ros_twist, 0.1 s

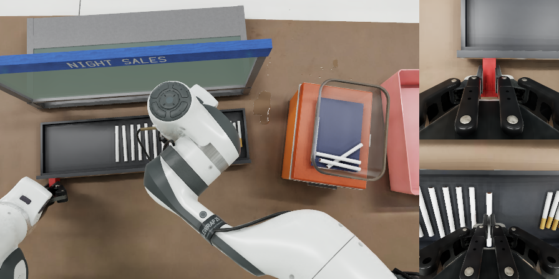R 575 59 47, -2 -4 -100, 9 -100 3, 7. L 449 401 44, 34 3 -94, 9 -100 0, 18. Camera 446 18 877, 15 -2 -99, 0 -100 2

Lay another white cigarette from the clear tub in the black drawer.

right_twist: {linear: {x: -0.007, y: 0.000, z: -0.019}, angular: {x: 0.00, y: 0.00, z: 0.00}}
right_gripper: {position: 0.000}
left_twist: {linear: {x: 0.000, y: 0.000, z: 0.000}, angular: {x: 0.00, y: 0.00, z: 0.00}}
left_gripper: {position: 0.000}
